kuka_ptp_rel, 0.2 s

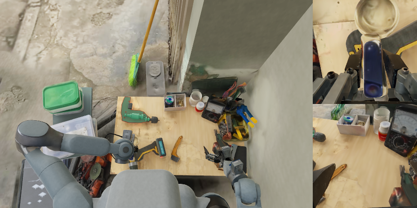R joints -126 64 70 136 35 -25 -24, 303 -322 227, 79 24 -57, 29 -96 -1, 101. L joints -23 -47 91 -129 -142 -2 -66, 301 111 113, 21 -2 -98, -10 -99 0, 28. Camera 57 -23 1326, 39 -1 -92, -1 -100 0

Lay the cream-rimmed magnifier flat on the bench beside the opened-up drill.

L: PTP_REL {A1 -2.73, A2 0.67, A3 1.71, A4 2.77, A5 4.11, A6 13.05, A7 6.68}
L: GRIP(0.0)
